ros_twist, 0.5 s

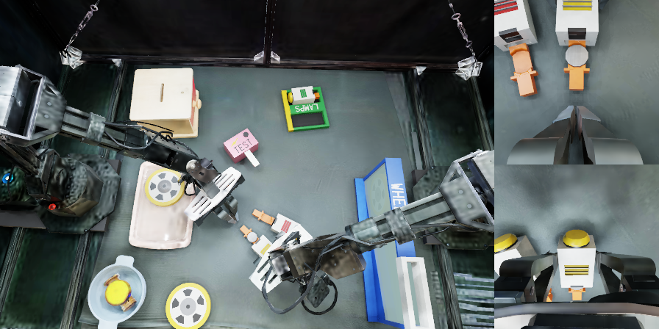R -130 -19 24, 11 13 -98, -74 67 1, 40. L -50 72 21, -32 -38 -87, -76 65 -1, 0. Camera -201 28 784, 36 2 -93, 4 -100 -1

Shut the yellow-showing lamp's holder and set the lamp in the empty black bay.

right_twist: {linear: {x: 0.000, y: 0.000, z: 0.000}, angular: {x: 0.00, y: 0.00, z: 0.00}}
right_gripper: {position: 0.000}
left_twist: {linear: {x: 0.000, y: 0.000, z: 0.000}, angular: {x: 0.00, y: 0.00, z: 0.00}}
left_gripper: {position: 0.000}
